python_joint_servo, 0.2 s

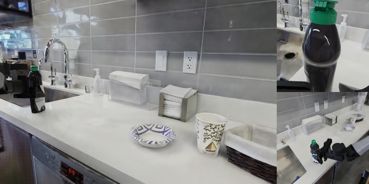R joints 69 117 78 27 34 4, 295 497 83, 82 55 -17, 56 -82 5, 74. Camera 70 -452 304, 68 70 -22, 72 -69 2
arm.servo_j([1.196, 2.043, 1.356, 0.474, 0.594, 0.067])
arm.gripper.move(0.074)

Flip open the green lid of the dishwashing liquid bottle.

arm.servo_j([1.221, 1.843, 1.293, 0.424, 0.561, 0.061])
